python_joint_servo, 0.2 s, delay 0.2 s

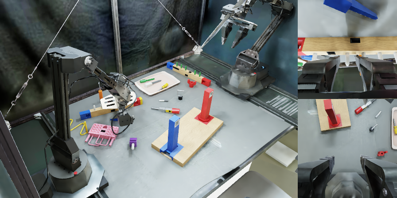R joints -1 -51 28 0 85 0, -1 -287 302, 0 44 -90, 100 1 0, 40. L joints 18 11 42 77 37 59, 243 144 49, 68 -18 -71, 27 96 1, 27. Camera -573 586 755, 63 -49 -60, -62 -79 0
right.servo_j([-0.013, -0.885, 0.496, 0.004, 1.478, 0.000])
right.gripper.move(0.040)
left.servo_j([0.316, 0.188, 0.731, 1.336, 0.643, 1.031])
left.gripper.move(0.027)

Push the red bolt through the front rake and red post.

left.servo_j([0.257, 0.099, 0.754, 1.225, 0.697, 1.111])
